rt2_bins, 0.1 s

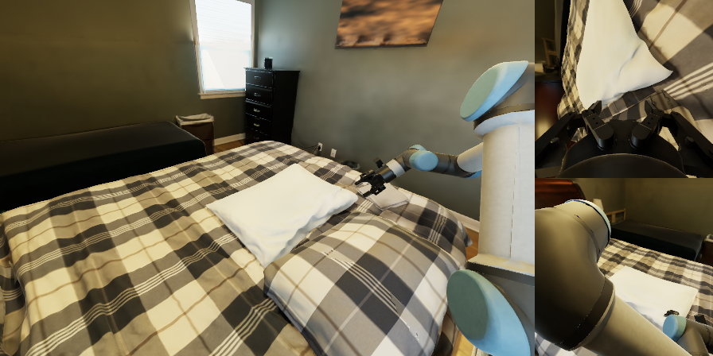R 568 -381 130, 44 54 -72, -38 -62 -69, 85. Camera 261 488 644, 65 -57 -51, -64 -77 5

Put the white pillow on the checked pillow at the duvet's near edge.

0 125 111 129 136 124 118 0
